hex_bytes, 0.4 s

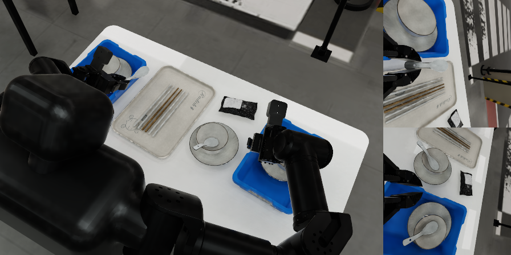R 209 1103 596, -8 89 46, 97 17 -16, 13. L -245 1155 893, 49 69 53, 73 0 -68, 17. Camera 1285, 0 86 52, 100 0 0

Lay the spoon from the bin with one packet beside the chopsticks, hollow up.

771A5379E82D7D275ADAC7589028EA8718C174AFFF
